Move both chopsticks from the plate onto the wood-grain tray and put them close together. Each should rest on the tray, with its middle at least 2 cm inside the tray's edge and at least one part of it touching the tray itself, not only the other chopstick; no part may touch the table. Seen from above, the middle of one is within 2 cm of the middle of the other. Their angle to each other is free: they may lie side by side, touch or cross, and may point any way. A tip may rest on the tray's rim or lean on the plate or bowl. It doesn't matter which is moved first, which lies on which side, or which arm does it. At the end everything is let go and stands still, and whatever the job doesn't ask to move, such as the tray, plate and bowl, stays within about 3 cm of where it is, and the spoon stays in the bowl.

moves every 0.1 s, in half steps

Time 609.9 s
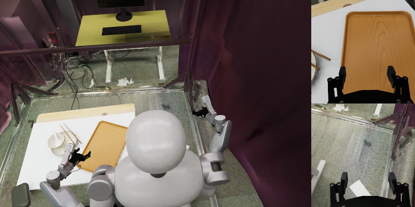C556 R568775418470560574593501537070e569767300 L384775344520560578596502473069e426750238

L497500500500502503500e496498499
L486502502500506510500e483494500
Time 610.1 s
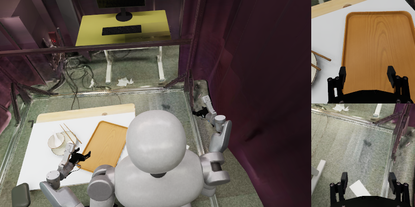C556 R568775418470560574593501537070e569767300 L383775344520560578596504472069e425749238

L470506504498514520500e466488500
L458508507495520531500e449480503
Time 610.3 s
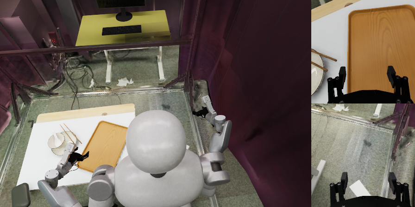C556 R568775418470560574593501537070e569767300 L380775344519562576593513466069e421748238

L449508510495526538500e438474505
L442506513494534543500e427466510
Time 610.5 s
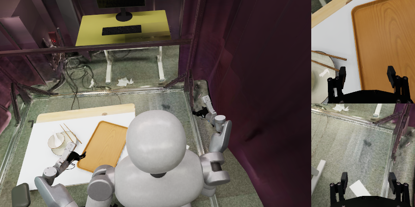C556 R568775418470560574593501537070e569767300 L374776346517566573586526456069e415745239

L438504515492538546500e419458514
L438502518492544549500e417452520
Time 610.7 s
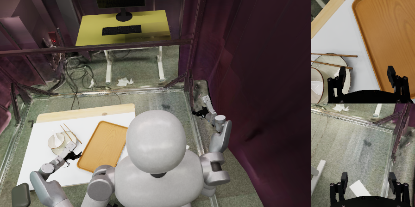C556 R568775418470560574593501537070e569767300 L368776347516570569572539443069e406741240

L440498519491548550500e418448525
L442496520488548548500e419444531
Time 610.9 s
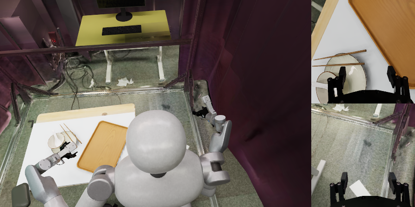C556 R568775418470560574593501537070e569767300 L362776349515575564553549430069e398735243

L446494521488552545500e425440537
L449492520487552542500e431440542
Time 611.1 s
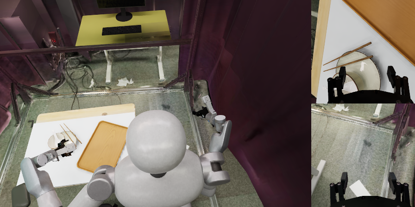C556 R568775418470560574593501537070e569767300 L356775351514580558529553420069e391730247

L454490516487548540500e441442542
L462488515486546534500e449446540
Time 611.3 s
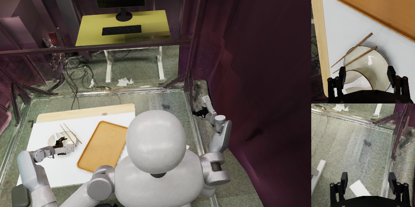C556 R568775418470560574593501537070e569767300 L352774353512585552507552415069e385724251

L469490512486540530500e458452542
L473492510488532524500e468460534
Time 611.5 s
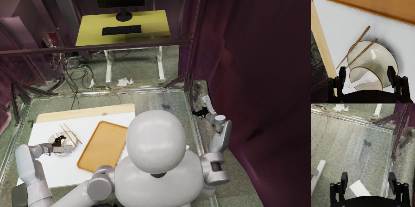C556 R568775418470560574593501537070e569767300 L349773354510588547490547413069e381719255

L481494506491524516500e478470528
L488496504493514510500e487482518
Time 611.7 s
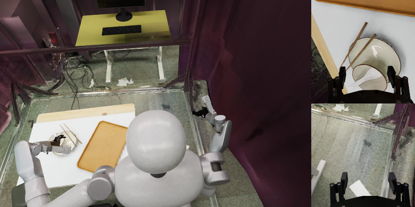C556 R568775418470560574593501537070e569767300 L347772355509590543481544412069e379717257

L494500501498506503500e494492508
hold
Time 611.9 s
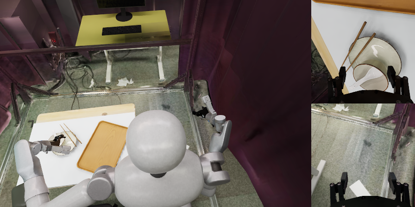C556 R568775418470560574593501537070e569767300 L347772355510590543479544413069e379716258

hold
hold
hold
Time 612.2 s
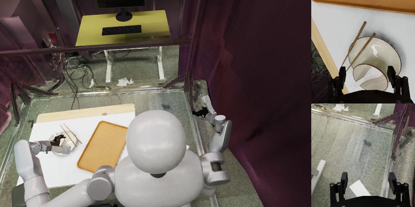C556 R568775418470560574593501537070e569767300 L347773355509590543479544413069e379716258

L508510513495506504460
L517520524491512506460
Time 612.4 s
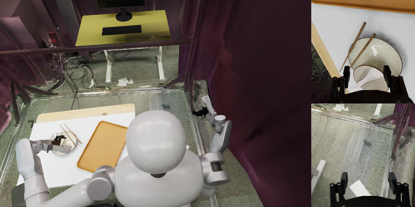C556 R568775418470560574593501537070e569767300 L348774356509591541476542412047e378714260

L522532528489522509463
L522542528485528511481
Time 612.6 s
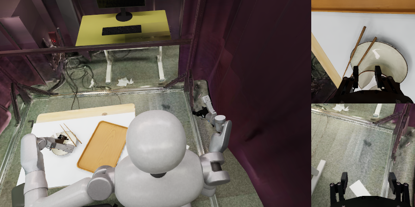C556 R568775418470560574593501537070e569767300 L350778360509593536467537413024e375711264

L521544525484528513492e475442556
L517544522484528513500
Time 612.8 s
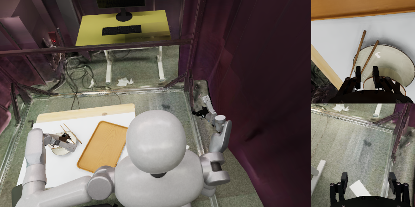C556 R568775418470560574593501537070e569767300 L352782363508595531457531415020e373705270

L518550516482528512500
L517548517481528513500
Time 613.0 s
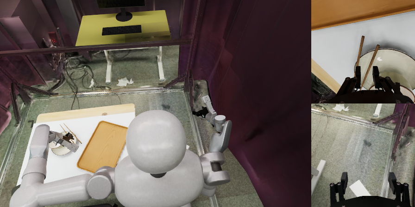C556 R568775418470560574593501537070e569767300 L354787365507597524447524419020e371699277

L521548522482528512500
L521552525482528512500
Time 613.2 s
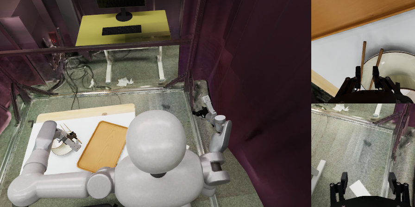C556 R568775418470560574593501537070e569767300 L357791368505598518438518423020e371694286

L514544515489518509500
L508536506494508505500
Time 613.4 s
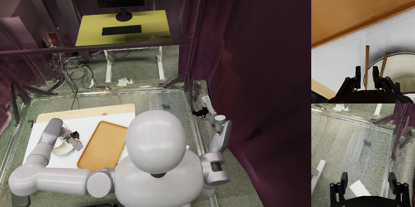C556 R568775418470560574593501537070e569767300 L358795370504599515434514426020e371692292

L503520500
L501506498
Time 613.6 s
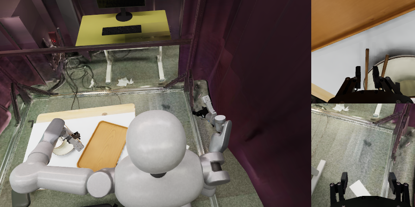C556 R568775418470560574593501537070e569767300 L358797370503599514433513426020e372692294

hold
hold
L500514500
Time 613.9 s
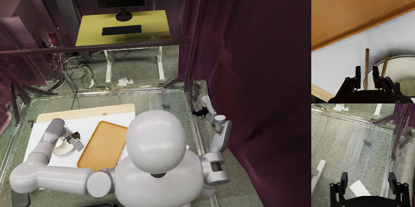C556 R568775418470560574593501537070e569767300 L358797370503599514434513426020e372692294

L500526500
L501538498
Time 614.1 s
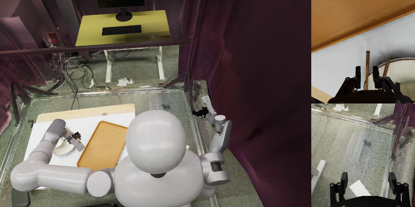C556 R568775418470560574593501537070e569767300 L358800370503599515434513426020e372692296

L501542498
L500536497
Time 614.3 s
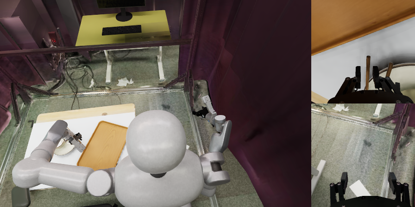C556 R568775418470560574593501537070e569767300 L359804371503599515434513426020e372693299

L500530497
L500522497
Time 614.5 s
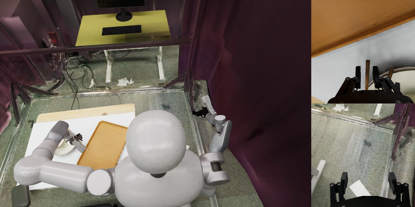C556 R568775418470560574593501537070e569767300 L359806370503599514434513426020e373693300

L500514497
L498506499498500499480e504494512
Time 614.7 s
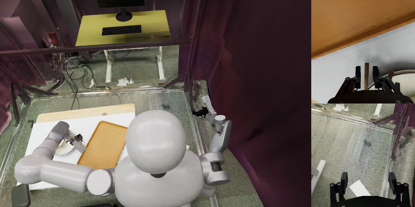C556 R568775418470560574593501537070e569767300 L358808370503599514434512426014e373693301

L500502500500500500480e503494510
L499498502499502502491
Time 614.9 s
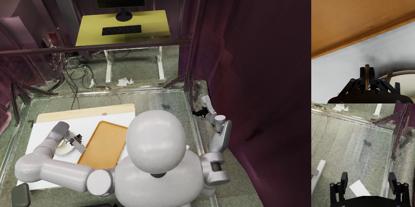C556 R568775418470560574593501537070e569767300 L358808370503599513434512426006e373693302

L503498502500502500495
L502498504500500500495
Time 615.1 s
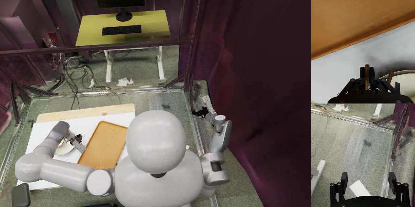C556 R568775418470560574593501537070e569767300 L358808370503599513433512427006e373692303

L500500500500500500495
L500484500
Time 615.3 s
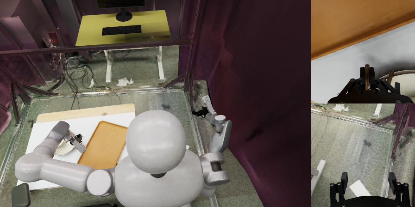C556 R568775418470560574593501537070e569767300 L358807370503599513433512427006e373692302

L500468500
L500436503
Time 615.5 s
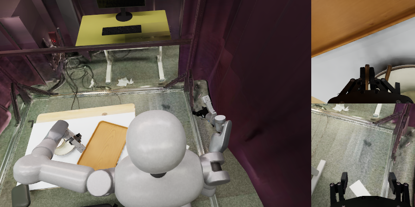C556 R568775418470560574593501537070e569767300 L358803370502599512433511427006e373691300

L502412501
L503420510
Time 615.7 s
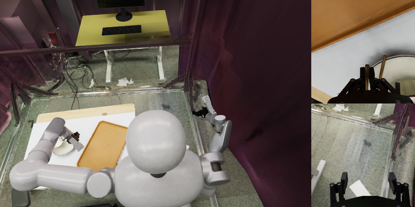C556 R568775418470560574593501537070e569767300 L358795369502599512433510427006e372690295

L502440511
L503470507
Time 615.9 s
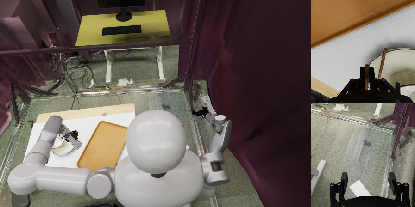C556 R568775418470560574593501537070e569767300 L358790370503599513433511427006e372690293

L502490504
hold
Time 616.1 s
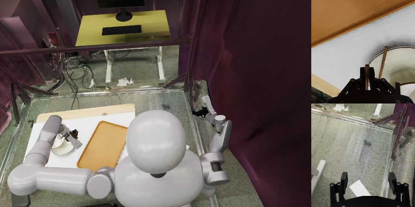C556 R568775418470560574593501537070e569767300 L358789370503599513433512427006e372690292

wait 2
L520502489500504500495
L537504479500510500495
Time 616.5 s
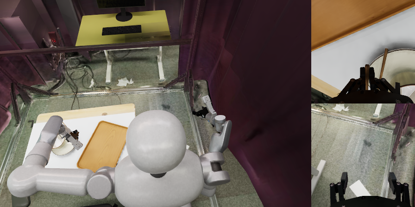C556 R568775418470560574593501537070e569767300 L361790369503599513431511428006e371691290

L558512467500522500495
L572520460500530500495
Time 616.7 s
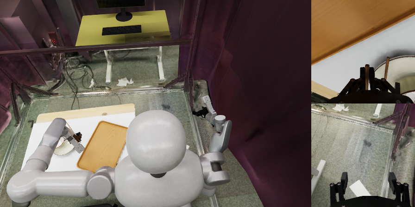C556 R568775418470560574593501537070e569767300 L367791365503599513425511435006e371693286

L575524460500532500495
L568524463499532502495
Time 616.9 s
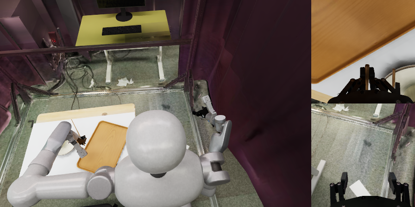C556 R568775418470560574593501537070e569767300 L374794361503599512417509445006e371696282

L567526464498532499495
L564526465498532499495
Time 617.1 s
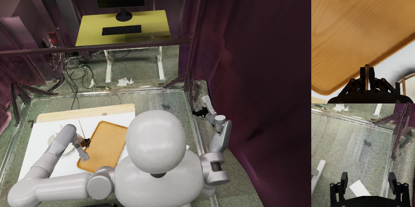C556 R568775418470560574593501537070e569767300 L380796358504599511411509455006e371698279

L564530462497532500495
L568530460497532500495
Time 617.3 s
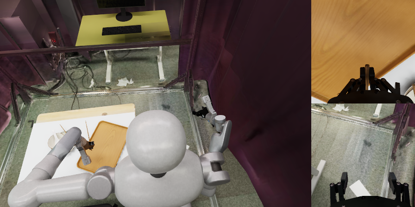C556 R568775418470560574593501537070e569767300 L386799354505599510406508466006e371699278

L568534455497532500495
L571536455497532500495
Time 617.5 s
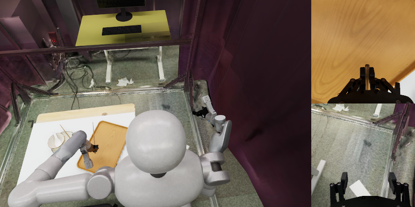C556 R568775418470560574593501537070e569767300 L393802350505599509403507477006e371699278

L563536459497526500495
L557536464497522500495
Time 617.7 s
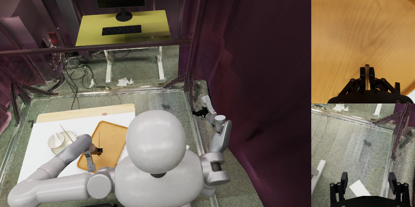C556 R568775418470560574593501537070e569767300 L399806347506599509401507486006e371698279

L540536472498512499495
L528536478
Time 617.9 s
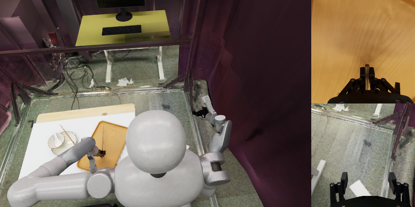C556 R568775418470560574593501537070e569767300 L403809345506599509401507489006e371697282

L513530485
L506522487
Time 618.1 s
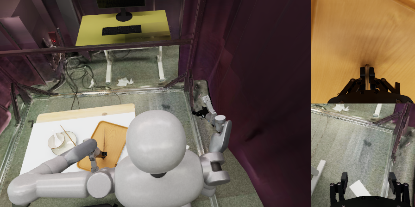C556 R568775418470560574593501537070e569767300 L404812344507599509401508489006e371696284

L499512494
L500506497
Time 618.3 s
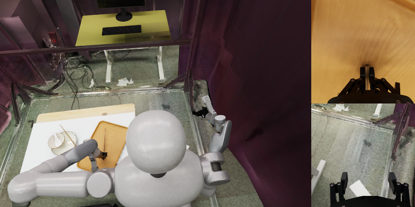C556 R568775418470560574593501537070e569767300 L404812344507599508401507489006e371696285

L498502499
hold
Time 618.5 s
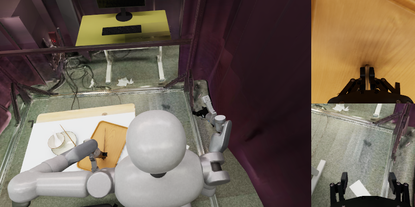C556 R568775418470560574593501537070e569767300 L404813344506599508401507489006e371696286

hold
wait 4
L500500500500500500514
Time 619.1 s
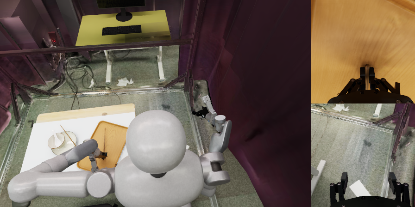C556 R568775418470560574593501537070e569767300 L404813344506599508401507489006e371696286

L500500500500500500507
hold
